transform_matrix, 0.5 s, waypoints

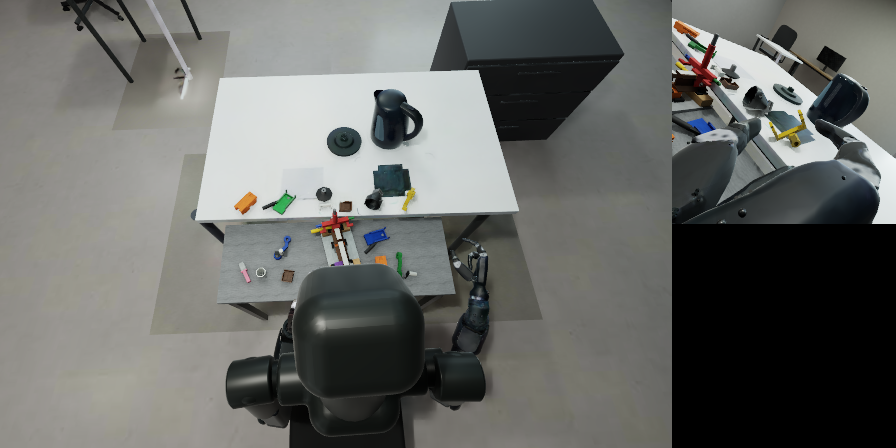R 355 -360 156, 75 66 -2, 57 -64 51, 44, tips -1 95 168, -4 159 182, -10 98 117, -31 99 119, -48 100 120. L 308 47 2, 22 -97 -13, 98 21 5, 39, tips -7 109 158, -6 171 168, 8 110 110, 33 113 109, 41 114 111. Camera 40 24 1092, 40 1 -92, -2 -100 -2
right matrix: -0.322 0.574 0.753 0.355 0.399 -0.639 0.658 -0.360 0.859 0.512 -0.023 0.156; gripper: 0.044; thumb: -0.001 0.095 0.168; index: -0.004 0.159 0.182; middle: -0.010 0.098 0.117; ring: -0.031 0.099 0.119; little: -0.048 0.100 0.120
left matrix: 0.016 0.976 0.219 0.308 0.136 0.215 -0.967 0.047 -0.991 0.045 -0.130 0.002; gripper: 0.039; thumb: -0.007 0.109 0.158; index: -0.006 0.171 0.168; middle: 0.008 0.110 0.110; ring: 0.033 0.113 0.109; little: 0.041 0.114 0.111

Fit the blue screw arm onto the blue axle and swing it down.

right matrix: -0.322 0.574 0.753 0.355 0.398 -0.639 0.658 -0.360 0.859 0.512 -0.022 0.156; gripper: 0.050; thumb: -0.001 0.096 0.168
left matrix: 0.096 0.989 0.115 0.310 0.465 0.058 -0.883 0.075 -0.880 0.138 -0.454 0.027; gripper: 0.045; thumb: -0.007 0.110 0.158
